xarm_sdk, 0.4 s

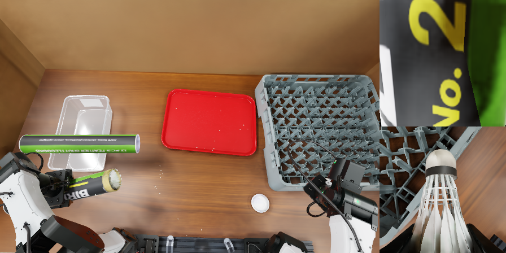R 177 -369 177, 20 -35 -91, -77 -63 7, 41. L 162 449 134, 0 -7 -100, 98 19 -1, 68. Camera 75 54 891, 41 0 -91, 3 -100 1
right.set_servo_cartesian([177.0, -368.8, 176.6, 175.3, -23.4, -48.8])
right.set_gripper_position(373)
left.set_servo_cartesian([161.9, 448.7, 134.4, -179.2, 3.8, 101.0])
left.set_gripper_position(624)

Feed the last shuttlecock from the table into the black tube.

right.set_servo_cartesian([210.8, -333.7, 206.2, 173.6, -22.9, -26.8])
right.set_gripper_position(341)
left.set_servo_cartesian([162.0, 448.6, 134.4, -179.2, 3.8, 101.0])
left.set_gripper_position(251)
